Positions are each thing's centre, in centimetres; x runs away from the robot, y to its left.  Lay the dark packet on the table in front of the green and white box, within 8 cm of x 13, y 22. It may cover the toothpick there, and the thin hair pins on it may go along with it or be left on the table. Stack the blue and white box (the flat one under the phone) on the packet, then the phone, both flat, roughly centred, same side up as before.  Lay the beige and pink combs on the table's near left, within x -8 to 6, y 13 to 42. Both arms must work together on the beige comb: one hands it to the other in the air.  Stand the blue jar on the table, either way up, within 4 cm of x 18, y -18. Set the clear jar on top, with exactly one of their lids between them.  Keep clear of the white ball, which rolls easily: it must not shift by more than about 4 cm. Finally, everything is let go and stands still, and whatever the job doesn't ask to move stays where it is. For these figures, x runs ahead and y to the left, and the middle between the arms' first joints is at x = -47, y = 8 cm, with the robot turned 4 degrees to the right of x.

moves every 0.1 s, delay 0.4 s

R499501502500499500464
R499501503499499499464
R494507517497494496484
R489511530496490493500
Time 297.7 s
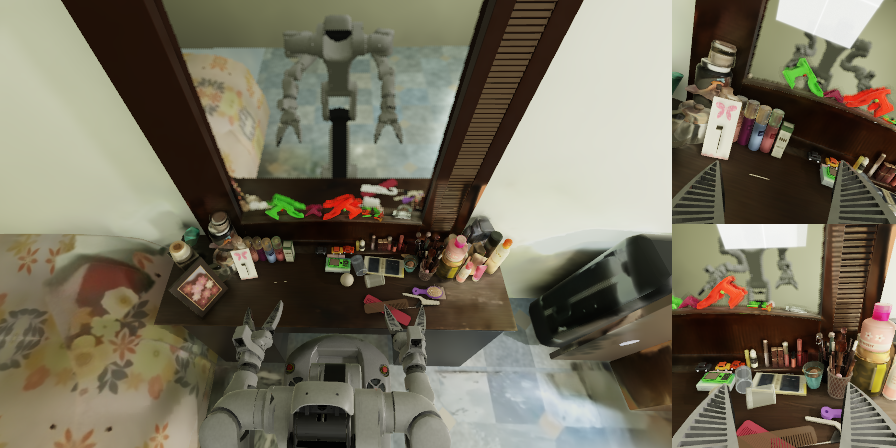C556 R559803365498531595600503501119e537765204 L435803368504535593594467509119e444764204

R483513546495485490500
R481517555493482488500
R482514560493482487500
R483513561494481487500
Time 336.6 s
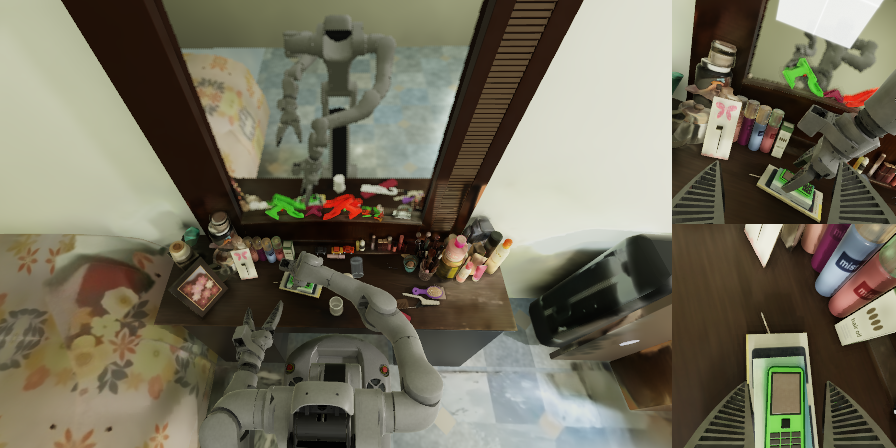C556 R454851417468591526532485593080e533768339 L435803368504535593594467509119e444764204

R547502512501520520500
R553509502500524510500
R559514495499527501500
R558517487498527496500
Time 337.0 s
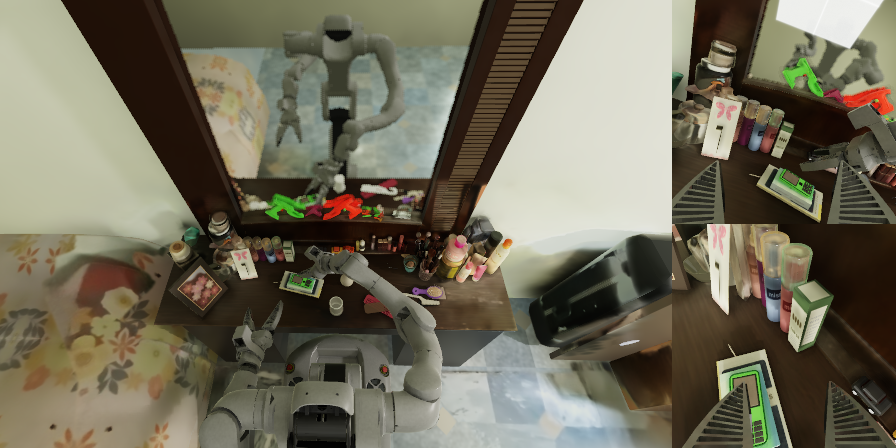C556 R467840428443572539555499583083e558782332 L435803368504535593594467509119e444764204

R558516486498528495500
R555514486498528495500
R553514487498527495500
R542513491498522496500e473507480
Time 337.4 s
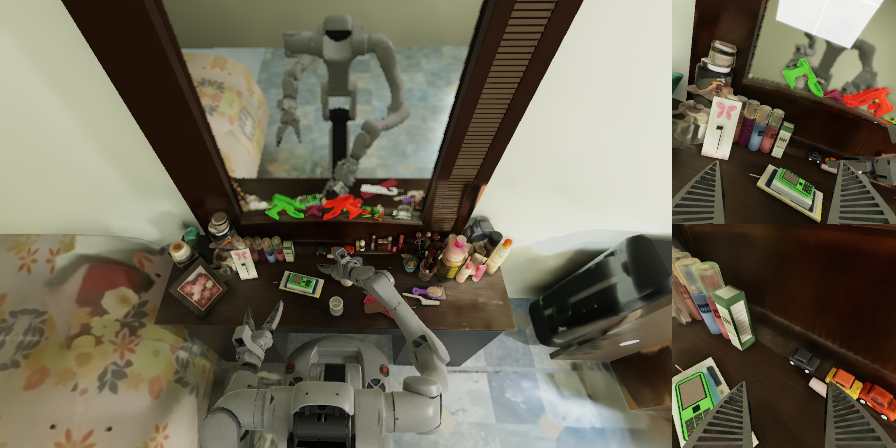C556 R487839432450564559578504562083e565794315 L435803368504535593594467509119e444764204

R530512493498516497500e482503488
R519508498499509499500
R507505498499504500500
R505503499
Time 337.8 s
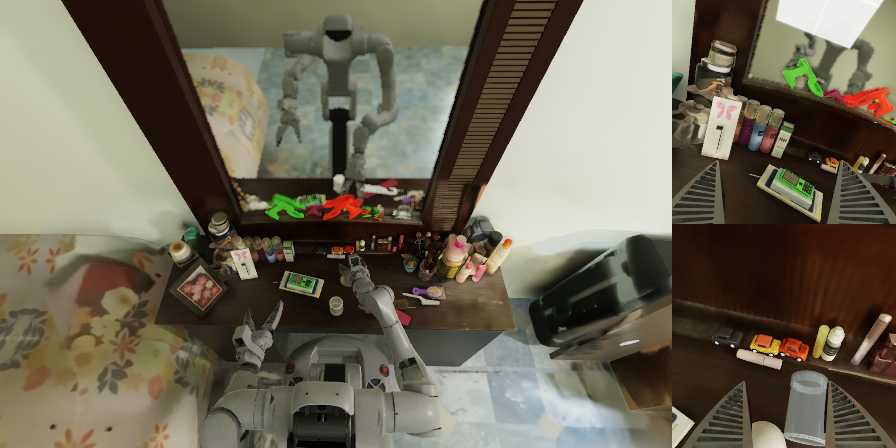C556 R515843430487567573598496521083e551802301 L435803368504535593594467509119e444764204

R504503499
R504502499
R504502499
R504502499
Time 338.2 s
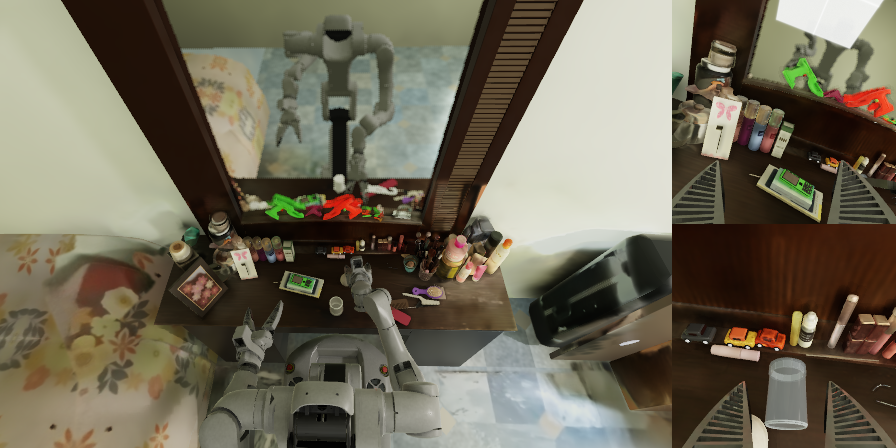C556 R520845429496568573599494510083e546803298 L435803368504535593594467509119e444764204

R503502499
R502501500
hold
hold
hold
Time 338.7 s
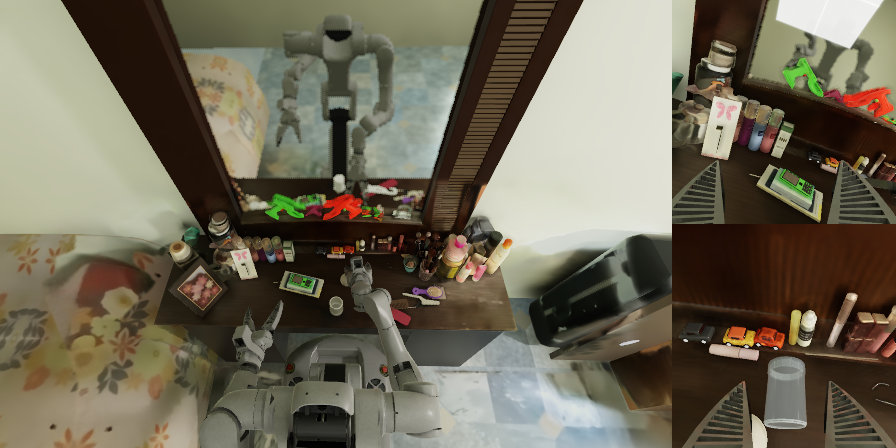C556 R521846429497568573599494509083e546803298 L435803368504535593594467509119e444764204

hold
R501501500 L502501500500501500465
R501502501 L503502501500501501465
R501509506499502496500 L518511504500506503486e468504500
R499515512499503494500 L530520507500511505505e454509504
R494518514499502495500 L545527509501516507500
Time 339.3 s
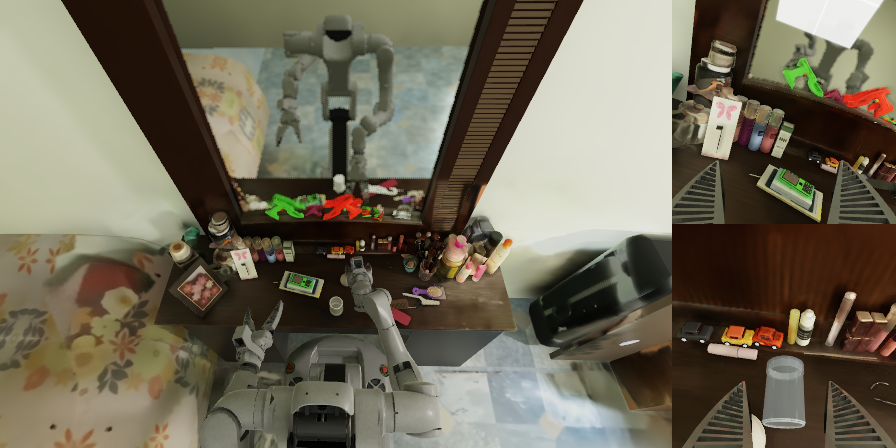C556 R521846429497568573599494509083e546803298 L435803368504535593594467509119e444764204

R497520515499502496500 L551532511501518509500
R498517512 L554534512501519509500
R497513509 L553534512501518509500
R497507505 L552534512501517509500
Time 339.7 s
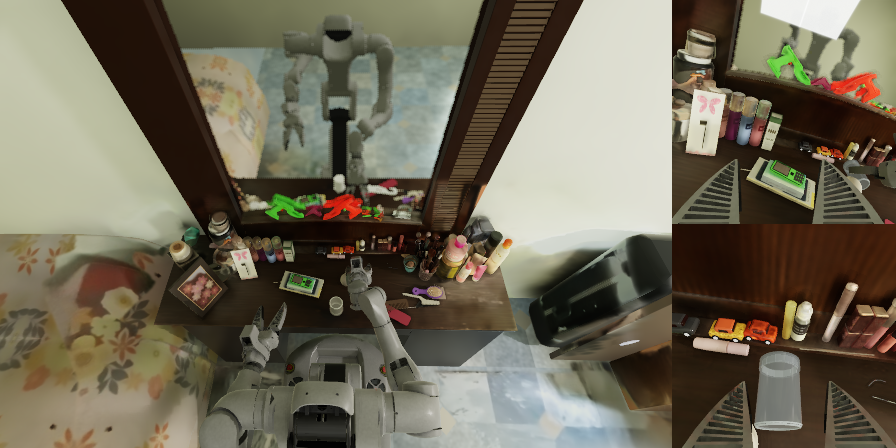C556 R523852431504570572599488506083e544802300 L443809369512536592596471498083e433767206

R497502503 L551535512501516510500
R496501501 L550536511501516510500
R495501501 L548538511500515509500
R495501501501499500461 L540532510500513508500
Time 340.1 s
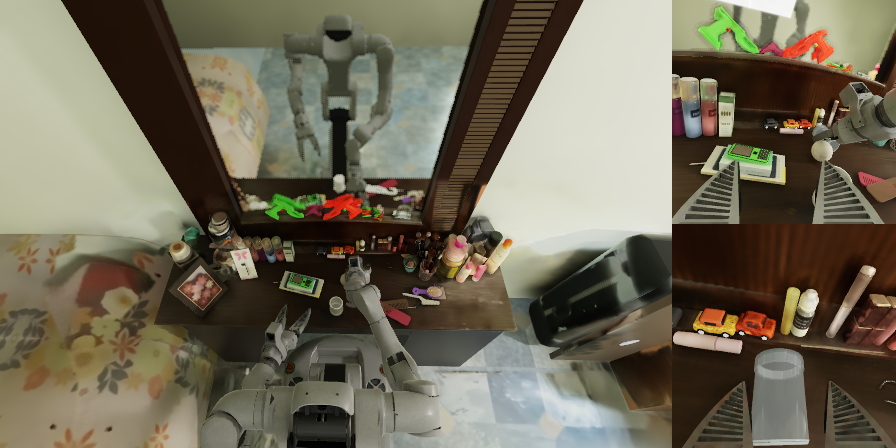C556 R523859435507570571599485504083e543801303 L465824372531538587595483474083e420777216

R495500500500499500461 L532526510500510507500
R496500500500499500480 L518515507500506504500
R497500500500499500482 L506506505500503502500
R497499500500499500482 L501503502
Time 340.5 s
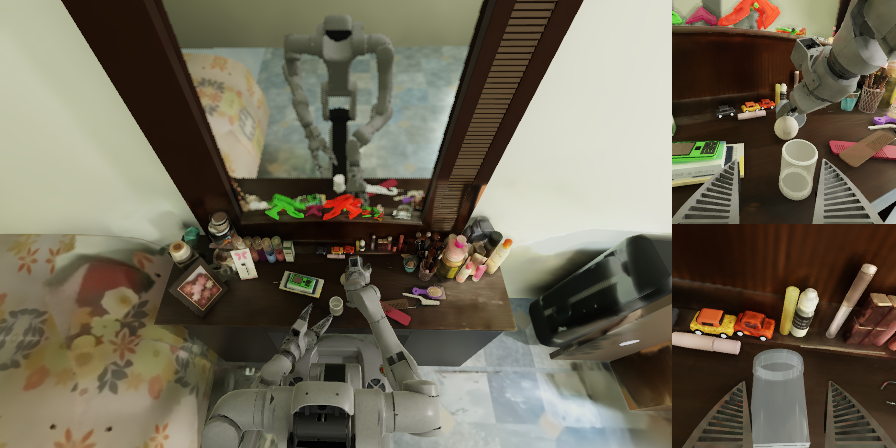C556 R523859435507570571599485504073e543801304 L486839375544543579588495454083e414788230

R497498500500499500482 L500502500
R499491501500497498490 L500502499
R501484502500495496490
R505484504501486490490
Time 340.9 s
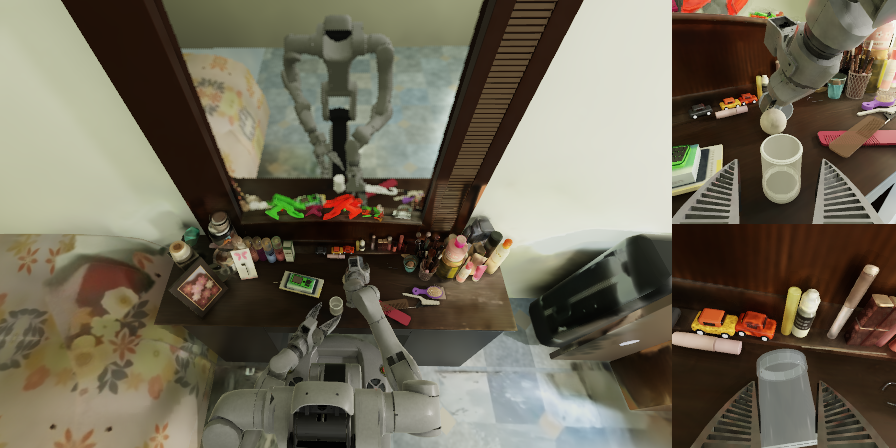C556 R523859435507570571599485504063e543801304 L493844377548545576585499447083e413793238

R508488505502478484490
R521491508503475478490
R524492510503474476490
R527492510503474475490
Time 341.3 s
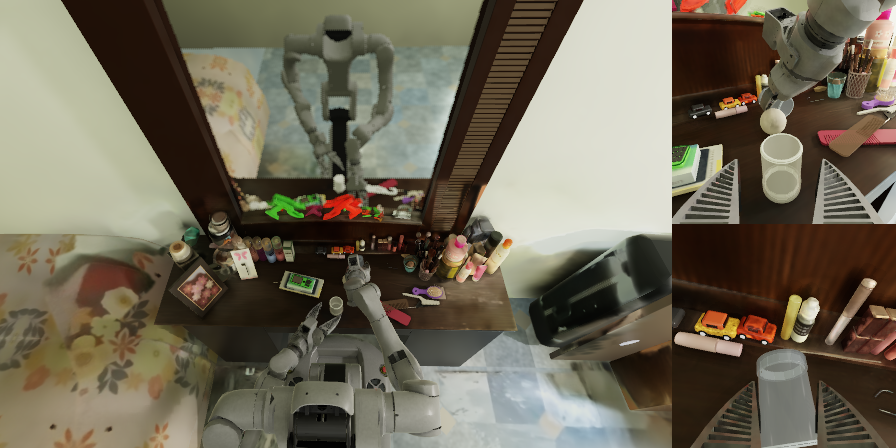C556 R522856435506570572597480512063e547800305 L493844377548545576585499447083e412793238

R527493509502473476490
R523492509501474476490
R522490510500476475490
R516486510499478474490
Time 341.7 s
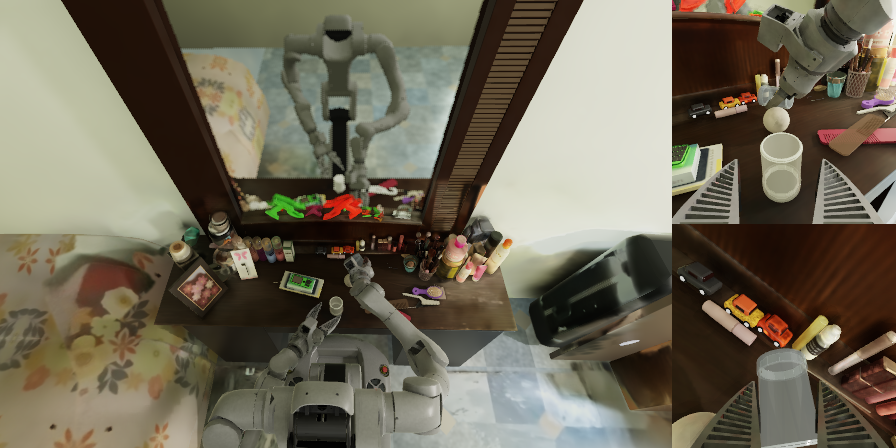C556 R524854437498567574581457541063e566797311 L493844377548545575585500447083e412793238

R514484510499478473490
R513483511499478472490
R512484511499479472490
R509486510498479473490
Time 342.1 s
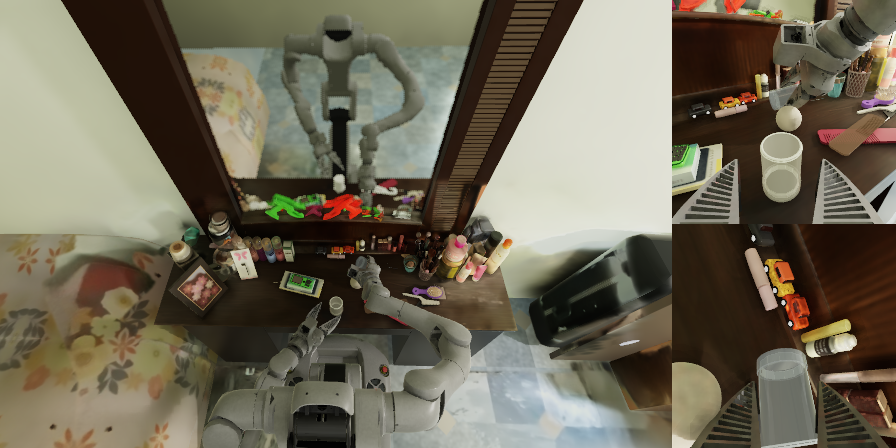C556 R532856436494571571532434568063e587780321 L493844377548545575585500447083e412793238

R507486509498479473490
R506487508498478472490
R503487507498478473490
R501487508498477473490
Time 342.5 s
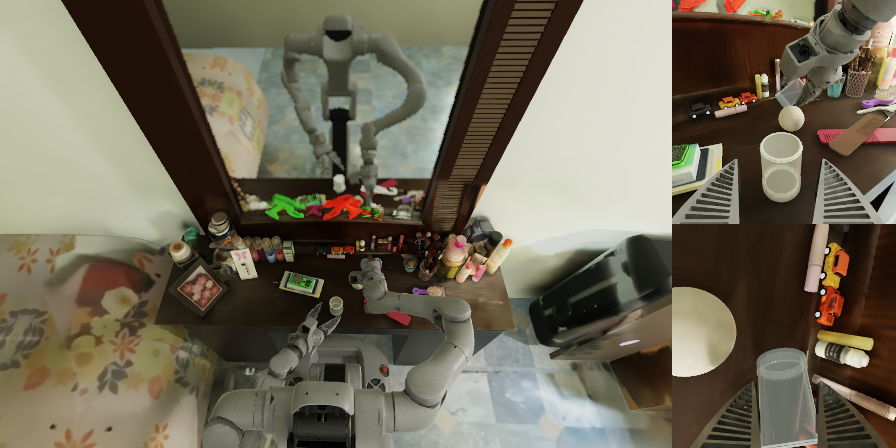C556 R538854436502575566480435574063e590762333 L493844377548545575585500447083e412793238

R501488508498476472490
R500490506497477472490
R500492505497478473490
R498497503498483480490e481486509
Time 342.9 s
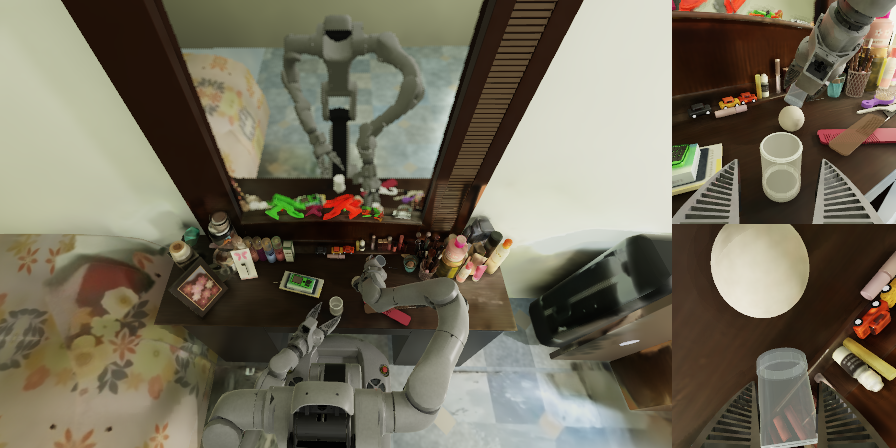C556 R543854436513576564436458564063e586745343 L493844377548545575585500447083e412793238

R497502501499488486490e487496505
R500506498499494493490
R498505498499498498490
R499503498
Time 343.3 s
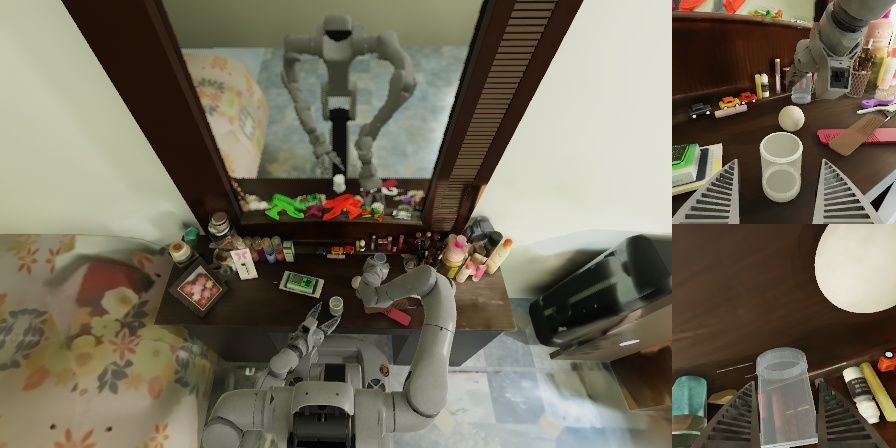C556 R546852437522572566409491540063e577733350 L493844377548545575585500447083e412793238

R499503497
R499503497
R499503497
R500503497
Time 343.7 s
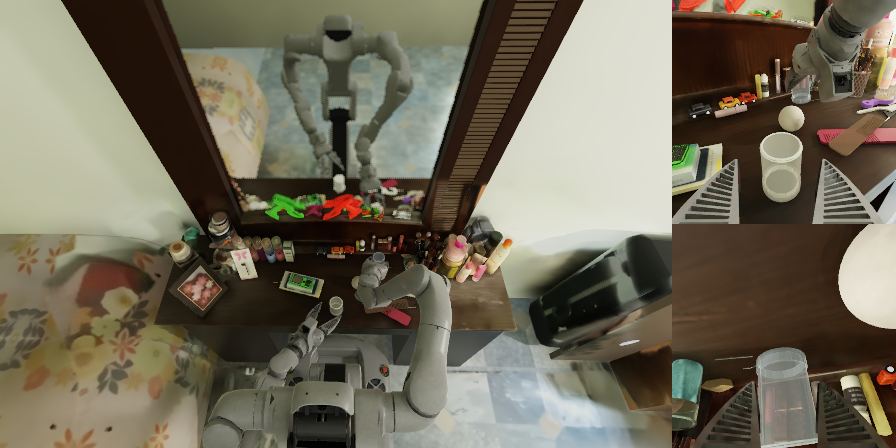C556 R546852438524570567406500533063e574733351 L493844377548545575585500447083e412793238

R500502498
R500502499
hold
hold
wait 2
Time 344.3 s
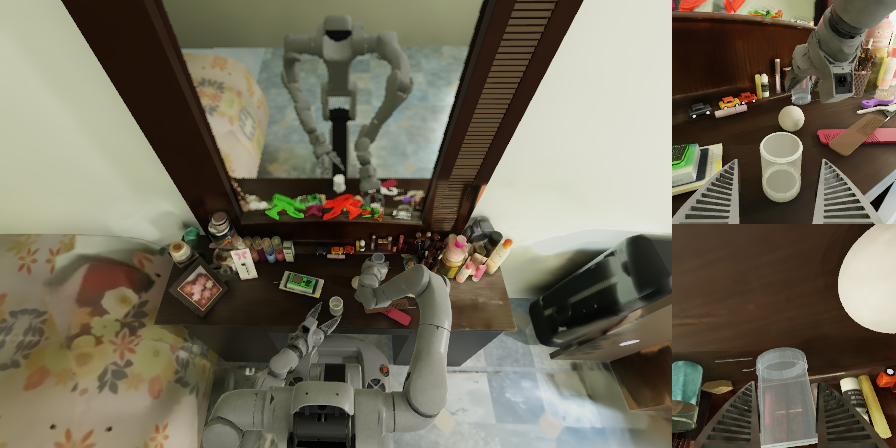C556 R545853438524571567406500533063e574733351 L493844377548545575585500447083e412793238

hold
R500502500
R499506501501501501490
R499509502501502503490
R497506502501502503490
R498503502
R499502501
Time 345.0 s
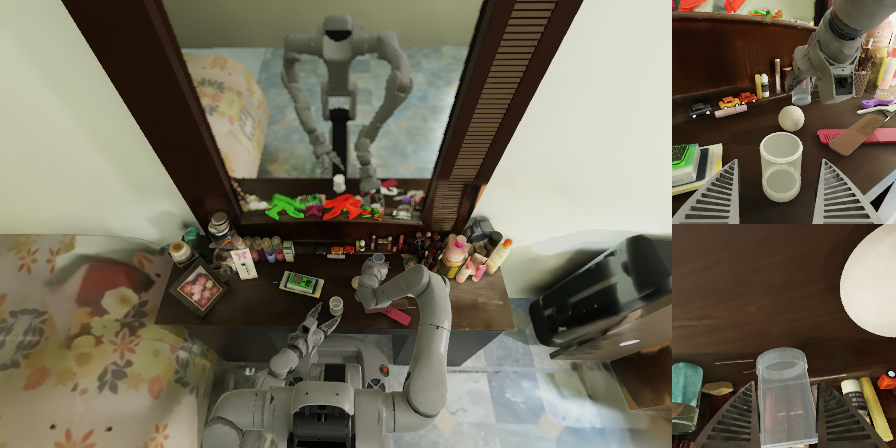C556 R546854437524571566406500534063e574733351 L493844377548545575585500447083e412793238

R498501499
R498501499500500501517
R498501499500500501517
R498501499500500501514
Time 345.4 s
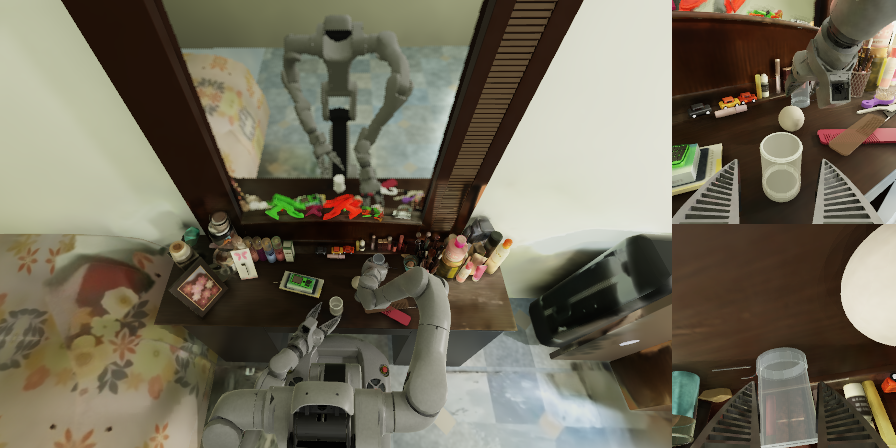C556 R546856438524570567406498535063e574736351 L493844377548545575585500447083e412793238

hold
R499498500
R499497499
R496489493499501501500
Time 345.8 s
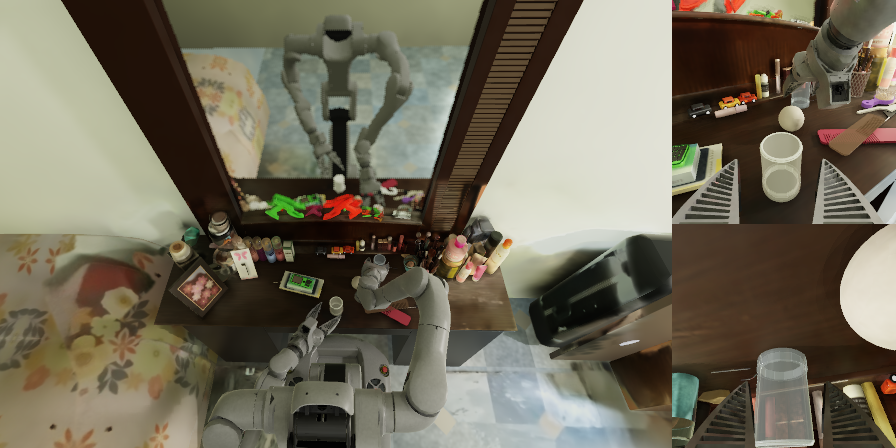C556 R545856438523571567406498535077e574737351 L493844377548545575585500447083e412793238

R494481487
R483476478491504503510
R473476469483507506510
R463477465477508510506
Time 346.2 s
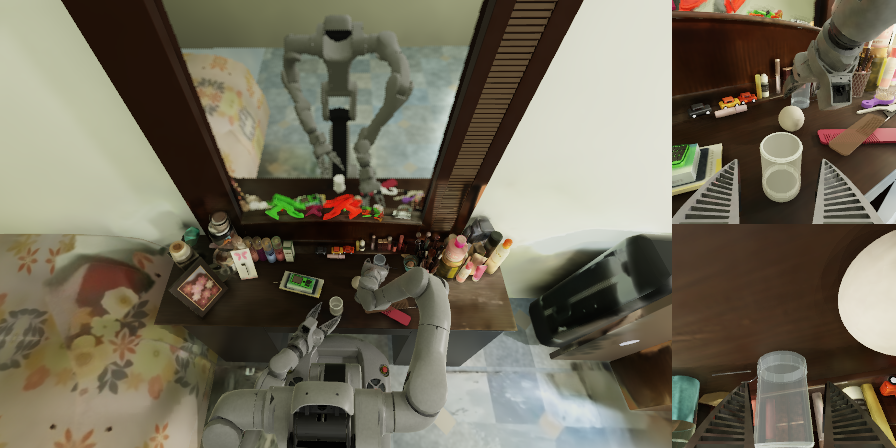C556 R545856436523571566406497535079e574735351 L493844377548545575585500447083e412793238

R462484460472510512500
R467488467475509511500
R473493472479507510500
R486498483488504506500
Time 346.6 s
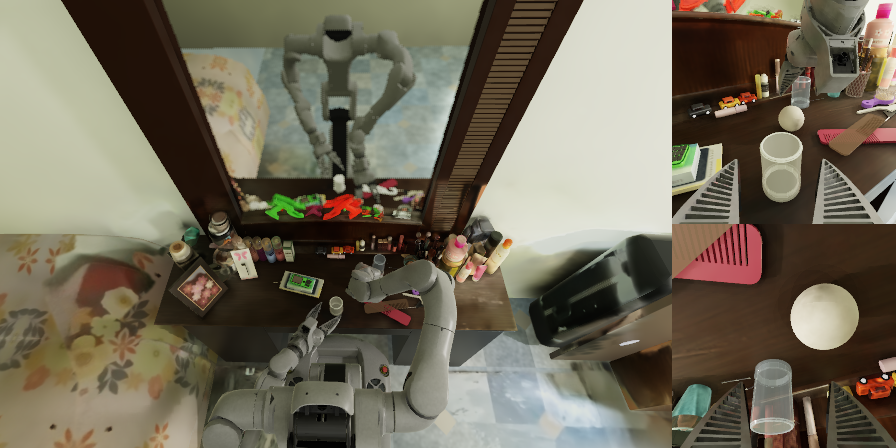C556 R537849427522581555409497541087e575727351 L493844377548545575585500447083e412793238

R496500493495501502500
R500501496
hold
hold
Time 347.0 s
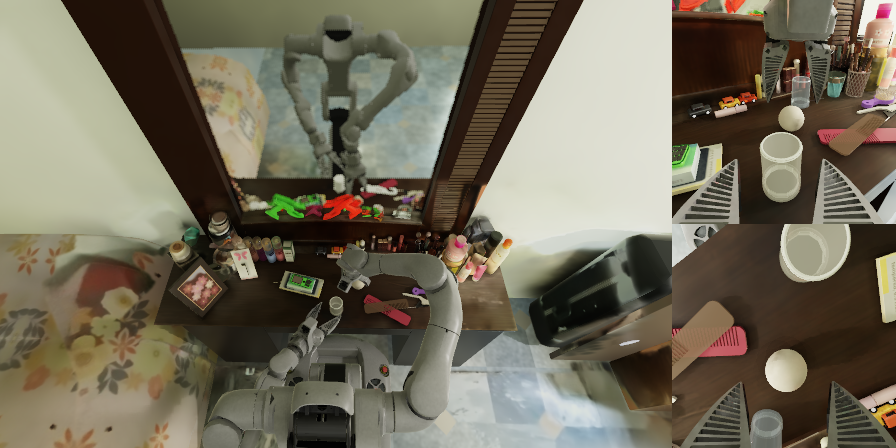C556 R521844412511597520416499554089e575724351 L493844377548545575585500447083e412793238

hold
R501501499
R501502500
R502511502
